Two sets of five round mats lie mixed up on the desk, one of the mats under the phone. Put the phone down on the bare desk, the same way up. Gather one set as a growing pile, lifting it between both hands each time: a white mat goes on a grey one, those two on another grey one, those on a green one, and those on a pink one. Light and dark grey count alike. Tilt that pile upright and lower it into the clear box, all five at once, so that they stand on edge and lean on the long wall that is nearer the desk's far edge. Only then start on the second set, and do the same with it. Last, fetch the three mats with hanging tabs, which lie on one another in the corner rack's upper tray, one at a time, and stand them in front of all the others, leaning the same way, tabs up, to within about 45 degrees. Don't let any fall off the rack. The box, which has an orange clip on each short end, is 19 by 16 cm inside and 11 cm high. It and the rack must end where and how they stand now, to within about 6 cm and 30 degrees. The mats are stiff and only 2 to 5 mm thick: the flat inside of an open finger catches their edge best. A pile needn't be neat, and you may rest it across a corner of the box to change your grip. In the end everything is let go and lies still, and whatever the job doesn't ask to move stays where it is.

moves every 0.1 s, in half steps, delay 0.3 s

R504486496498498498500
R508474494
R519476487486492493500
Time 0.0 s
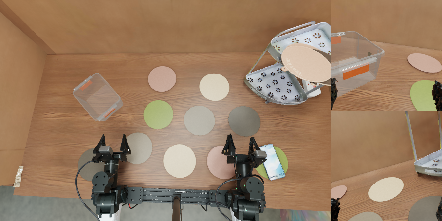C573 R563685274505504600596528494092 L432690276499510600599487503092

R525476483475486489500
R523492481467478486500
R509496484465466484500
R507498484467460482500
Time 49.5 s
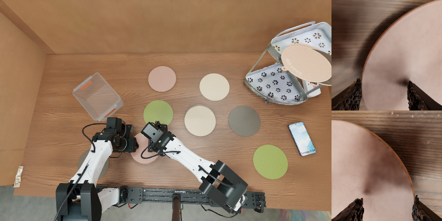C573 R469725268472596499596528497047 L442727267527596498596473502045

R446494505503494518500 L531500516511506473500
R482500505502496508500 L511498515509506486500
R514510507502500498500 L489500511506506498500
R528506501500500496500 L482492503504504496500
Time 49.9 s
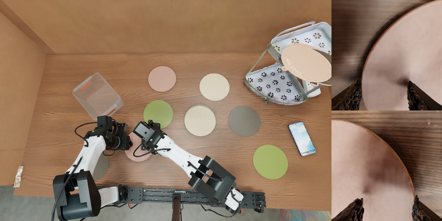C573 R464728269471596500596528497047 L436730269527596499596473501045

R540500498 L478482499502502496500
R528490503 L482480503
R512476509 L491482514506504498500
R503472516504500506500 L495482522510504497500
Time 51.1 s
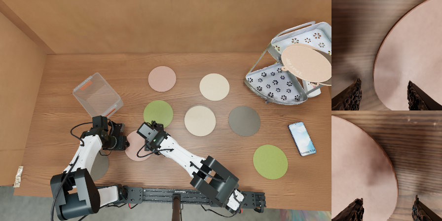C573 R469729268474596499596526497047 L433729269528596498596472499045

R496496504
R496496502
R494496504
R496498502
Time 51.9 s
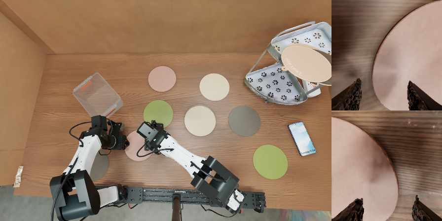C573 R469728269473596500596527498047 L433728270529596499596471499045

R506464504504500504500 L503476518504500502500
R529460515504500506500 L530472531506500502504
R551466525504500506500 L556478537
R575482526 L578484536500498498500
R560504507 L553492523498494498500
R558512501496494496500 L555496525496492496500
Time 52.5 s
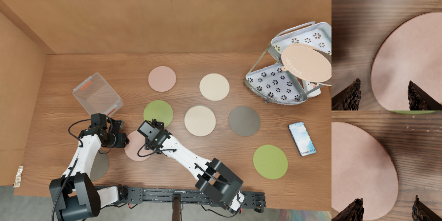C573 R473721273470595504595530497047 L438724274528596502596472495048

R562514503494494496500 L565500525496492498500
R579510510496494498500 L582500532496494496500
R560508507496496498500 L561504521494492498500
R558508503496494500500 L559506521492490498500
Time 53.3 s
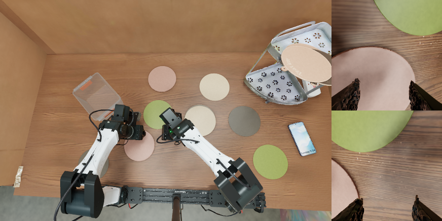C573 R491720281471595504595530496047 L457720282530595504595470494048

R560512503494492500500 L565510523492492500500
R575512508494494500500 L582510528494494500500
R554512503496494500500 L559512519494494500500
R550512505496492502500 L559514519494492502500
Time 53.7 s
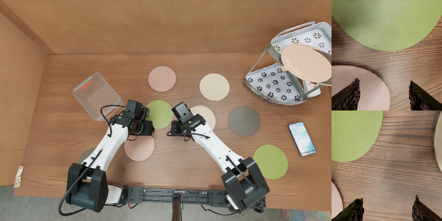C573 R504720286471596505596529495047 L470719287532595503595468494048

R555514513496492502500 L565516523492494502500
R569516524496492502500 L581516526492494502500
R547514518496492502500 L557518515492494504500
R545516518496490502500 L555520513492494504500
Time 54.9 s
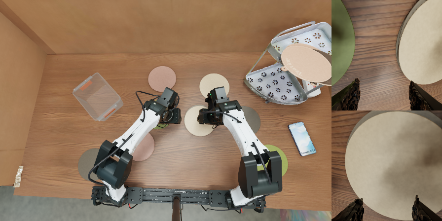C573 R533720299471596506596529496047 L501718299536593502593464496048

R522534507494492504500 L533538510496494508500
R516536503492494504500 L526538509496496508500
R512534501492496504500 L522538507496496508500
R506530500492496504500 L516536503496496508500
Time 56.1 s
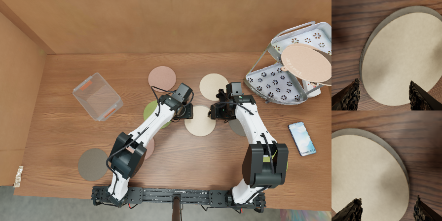C573 R545722304471596507596529499050 L513720304537593501593463497048

R493536476486500505500 L491544484493498512500
R493536476486500505500 L491546482493498512500
R495532478488500505500 L491542482493498510500
R497520488494500502500 L491528486494498508500
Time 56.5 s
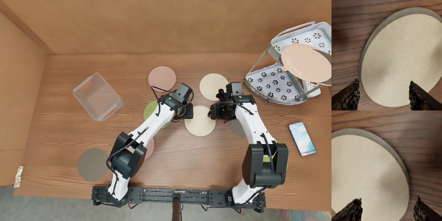C573 R544724303471596505596529499050 L513721304537593501593463497048

R498506496 L496512496
hold
hold
hold
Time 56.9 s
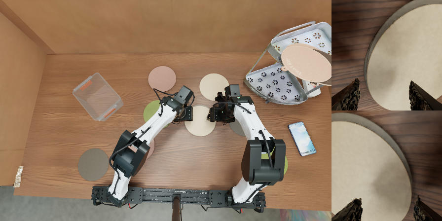C573 R544727301470595501595530498050 L512726302533594499594467499048

hold
hold
hold
hold
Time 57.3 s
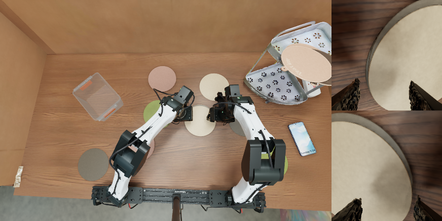C573 R544727301469595501595531498050 L512726302532595499595468499048

R500506500 L500506498
R500510498498500500500 L500512498
R500514496 L500518498
R500516496 L498522496498502502500
R500520494 L498524494
R500520494 L498522496
R502514494 L498514496
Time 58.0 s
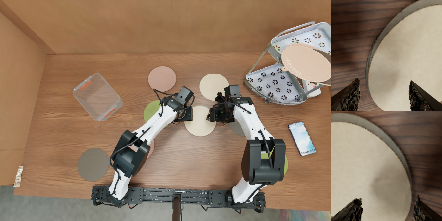C573 R544728301469595501595531498050 L512728301532595499595468499048

R500508496 L498508498
R500504498 L498506498
R500504500 L498504500
R500504500 L498504500
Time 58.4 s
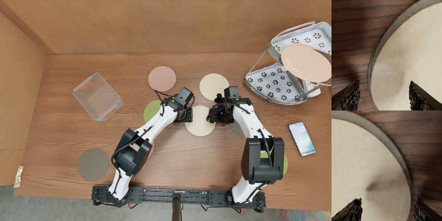C573 R544730300469595501595531498050 L512730301532595498595468499048

R500504500 L498504500
L498504500
hold
hold
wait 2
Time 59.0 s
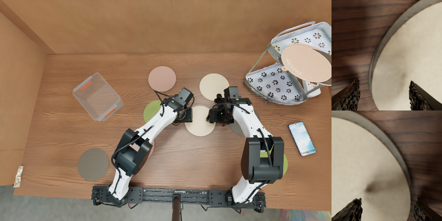C573 R544731300469595500595531497050 L512730301532595498595468499048

R496506500 L504504500
R490512501498500500500 L510510497500500500500
R486512499 L512512495
R484510497 L512512493
R484512497 L512510495496496500500
R482514497 L514514497
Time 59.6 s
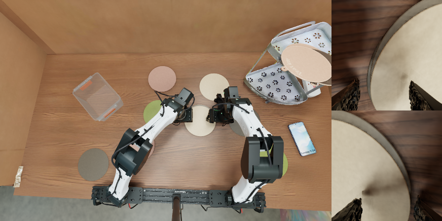C573 R544731300469595501595531497050 L513731301532595499595468498048

R476514497 L520512497
R472512495498498502500 L524512497498498498500
R466512496498496506500 L530510496498500496500
R464512492496494508500 L532510496496502494500
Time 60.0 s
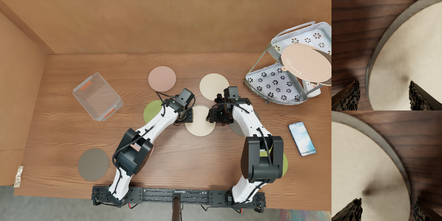C573 R543731301469595501595531495050 L513731301531595499595469499048

R461510488495494510500 L534508496493504490500
R455508486495494514500 L542508494493504486500
R449500489495492518500 L550496493495506482500
R443494489495492522500 L556486491495508478500
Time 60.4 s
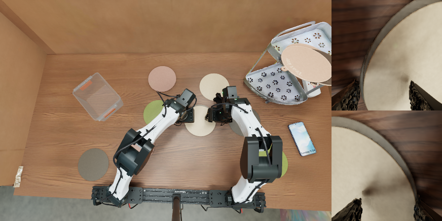C573 R542731302469595502595531496050 L514731301532595500595468499048

R436484493497490526500 L564472491495510474500
R430476496500490530500 L574458490496512470500
R428464500502490530500 L576442490498512468500
R428454502504488530500 L579424488500512466500
R428442506506490530500 L577408488502512466500
R428430510508490530500 L576394490504512466500
R423422512510492530500 L566388489502514466500
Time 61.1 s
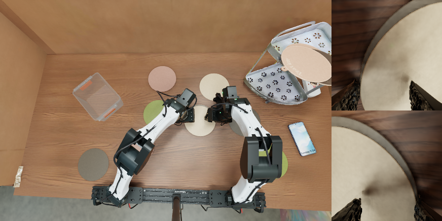C573 R542731301468595501595532496051 L514731301532595499595468499049

R417416514510492530500 L560384493504514466500
R399414515509494528500 L540378500506516464500
R381412516509496528500 L524376507508516464500
R359422517507496528500 L503388512510516461500
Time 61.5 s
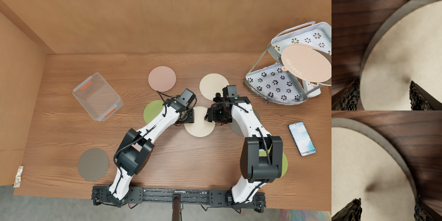C573 R541729301467594499594533495051 L513731299530595496595470499049

R349434516505496526500 L492406508508516462500
R364444509503496526500 L508420496506518464500
R362456505499496526500 L508430496504518464500
R358464505497496524500 L504434494504518464500
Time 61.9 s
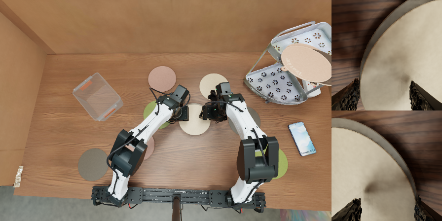C573 R531724303467594500594533496051 L503725302531595498595469498049

R362468503497494524500 L508432496504516464500
R356468499497494524500 L502428502506516464500
R354464500499494524500 L500428502506516462500
R362464499499492524500 L508426502506516462500
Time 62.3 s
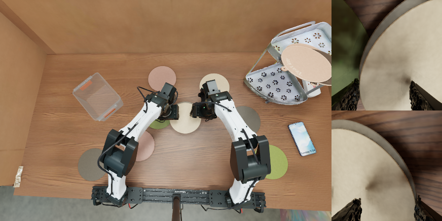C573 R518723305467594500594533495051 L491726304530595497595469498049

R356462497499492524500 L504428502506514464500
R354462498499492524500 L500430504508514464500
R365462493499492524500 L514430499506514464500
R363462491497490524500 L510432501506514462500
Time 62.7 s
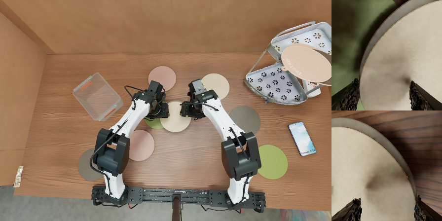C573 R508723307467594500594533495051 L481726306531595497595469497049

R359460491497490522500 L506434504506514462500
R375462490499490522500 L522434501508512462500
R379462486501488522500 L524440501506510464500
R383460486501488522500 L528444501504510464500
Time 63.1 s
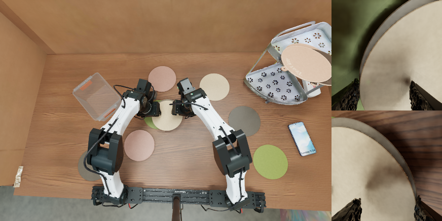C573 R497723309466594500594534495051 L469726308531595497595469498049

R387468488501488522500 L532456502504508464500
R395476481501486522500 L538466504504506466500
R413486478499488522500 L556480501502508466500
R423494476499488522500 L564490499500508466500
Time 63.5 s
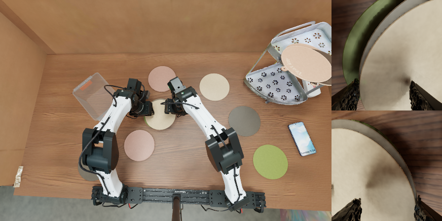C573 R489723310466594500594534496051 L461726308531595496595468499049

R443502479499490514500 L550498499501506474500
R463510476496492508500 L536502498499504480500
R465508474496492508500 L536496496499504480500
R477508479496494504500 L524492499501504486500
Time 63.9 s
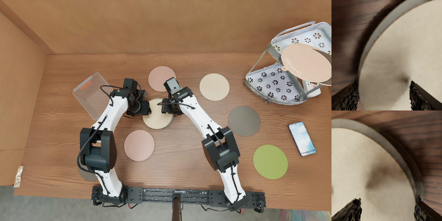C573 R487725312466594502594534497051 L460729310532595498595468499049

R489506483498494500500 L512490501501502490500
R495506486500496498500 L504490502502500494500
R503508490500496496500 L498492504502500498500
R506506494502498494500 L492494504502498500500
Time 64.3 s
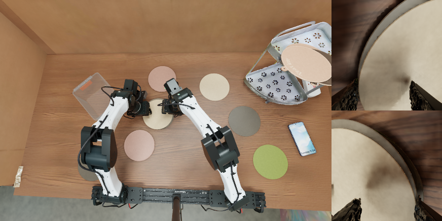C573 R487727311466594501594534497051 L460730310532595498595468498049

R508502498502498494500 L490494505
R512492495502498496500 L488482505502498498506
R516482495502500500500 L488472505504498496506
R512484493 L488472505504498496500
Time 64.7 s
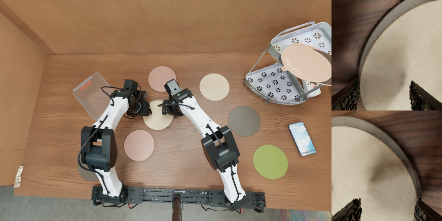C573 R488728310467594500594533497051 L460730310532595498595468498050

R508478498 L492472506504498496500
R504472502506498502500 L496472506506498496500
R502470504506498502500 L498472508506498496500
R502470504506498502500 L498472508506498496500
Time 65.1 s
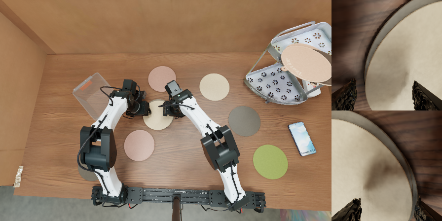C573 R489730309468595498595532496051 L458730309532595498595468498054

R502470504506498502500 L498472506506498496500
R502470504506500502500 L498474508506498496500
R500474502506500502500 L502476506504500496500
R500484502 L504486504
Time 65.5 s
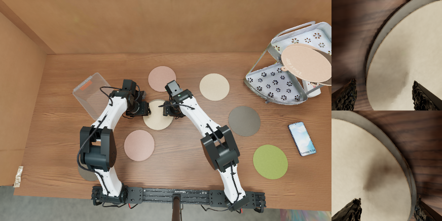C573 R489729309467595499595533497051 L458729310532595499595468499054

R502496500 L504492506
R502504498 L502494508
R502506498 L502494508
L500496508
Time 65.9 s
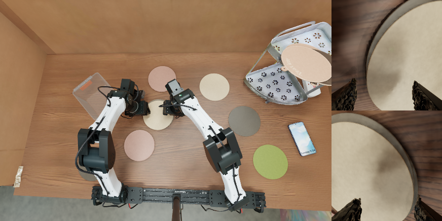C573 R489725309466594501594534498051 L458727309534594499594466498054

L500496508
L500496506
L500498504
hold
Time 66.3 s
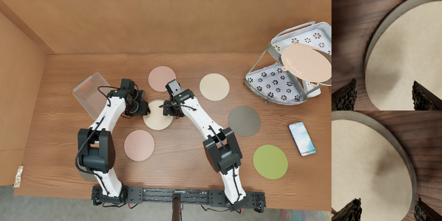C573 R489726309467594501594533498051 L458726310534594499594466498054

hold
hold
hold
R500508500 L500508498
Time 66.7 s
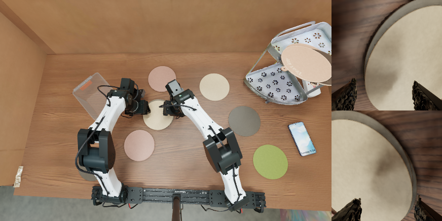C573 R489726309467594501594533498051 L458726310534594500594466498054

R500512500 L500514496
R502518498 L500518494
R502520496496500498500 L500524492
R502522494 L499530486494500500500
R502524496 L497534482492500500500
R502524496 L497534480492500500500
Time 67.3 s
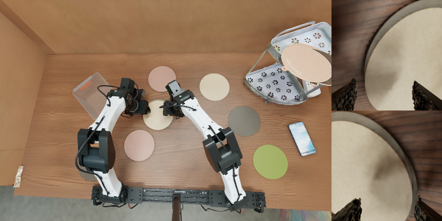C573 R489727309466594501594534498051 L458726312534594501594466497054

R502524496 L499534478492500500500
R502522494 L497534476490500501500
R502522494 L497534474488500501500
R502522496 L497532476490500501500
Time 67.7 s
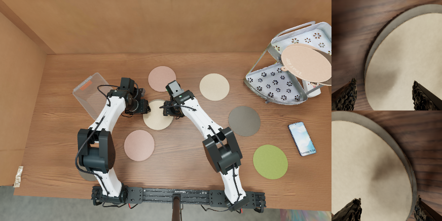C573 R489727309466594501594534498051 L459726312534594503594466497054

R502522496 L497532476490498501500
R502520496 L497530478490498501500
R502520496 L499522486492500500500
R502518496 L500514492
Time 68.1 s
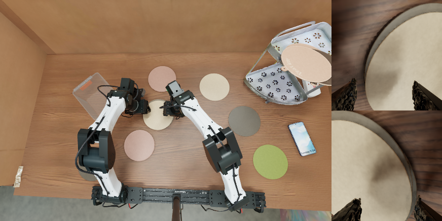C573 R489728309466594501594534498051 L458727311534594501594466497054

R502514498 L500508496
R500506500
hold
hold
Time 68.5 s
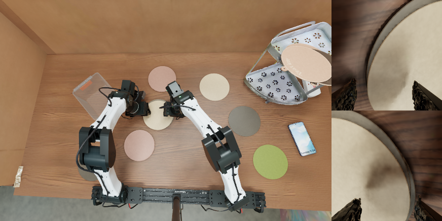C573 R489730308467594500594533497051 L458730309534594498594466498054

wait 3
R494504500 L506506500
R490510499 L512512497500498500500
R486510499 L514512499
R486510497 L516510497
R486510497 L518512497
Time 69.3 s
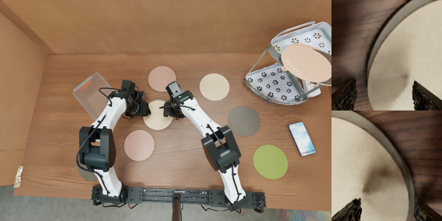C573 R489731309467594500594533497051 L458731309534594499594466499054

R482512495 L520514497
R478512495 L524514495
R474510493498498502500 L530512492498504498500
R470510494496496504500 L536512490498506496500
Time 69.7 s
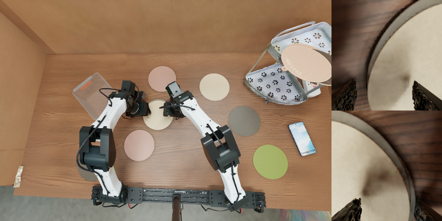C573 R489731309467594501594533496051 L458731310534594500594466501054

R464510492496496506500 L540512490496506494500
R459508490497494510500 L539510488495506490500
R455506486495492514500 L539508488495506486500
R447496487495490518500 L548500490495508482500
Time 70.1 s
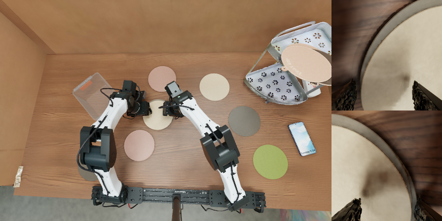C573 R488731310467594501594533496051 L460731310535594500594465499054

R443486483495488520500 L554492489495508478500
R433472483497486524500 L562482493497510474500
R425458482500484530500 L570472494499512472500
R423440482502484530500 L570460498503512472500
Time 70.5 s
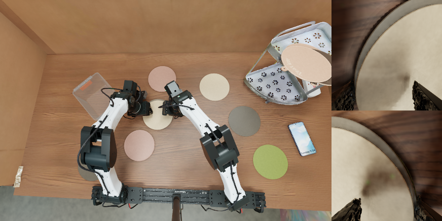C573 R488731311466594502594534496051 L461731310535593500593465499055

R421424480502484532500 L570448502505512472500
R423410480504486532500 L568436503505512472500
R425396480506486532500 L566424507509510474500
R421390476506486532500 L565418511513510473500
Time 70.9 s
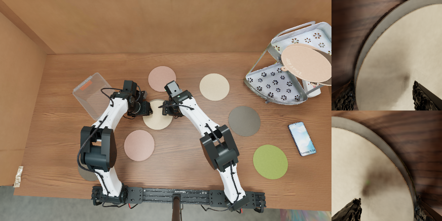C573 R488731310467594501594533496051 L461731309536593499593464499055

R418384470504488532500 L561412509515512473500
R417386474506488534500 L559412513517510473500
R410382469508488534500 L552410503517512473500
R410388471508488534500 L552418503517510473500
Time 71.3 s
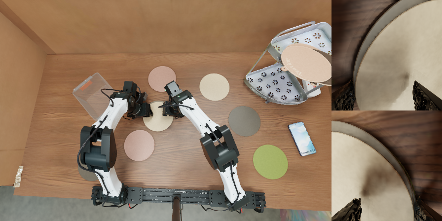C573 R488730308468595499595532496051 L461729306537593495593463500055

R406388457506490534500 L548418492515512473500
R399400441504490532500 L541432470513512473500
R405408441502490532500 L545440472511512473500
R400418431502490532500 L540450462509512474500
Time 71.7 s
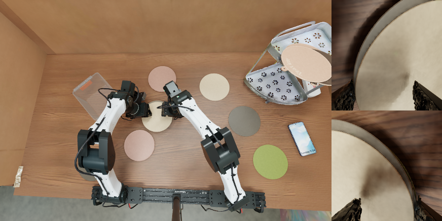C573 R486726307467594500594533496051 L459725306537593497593463499055

R396422425502490532500 L536454456511512473500
R402420433502490532500 L542452466511512473500
R398414429502490532500 L538450468515510473500
R394414423502492534500 L534452460515512473500
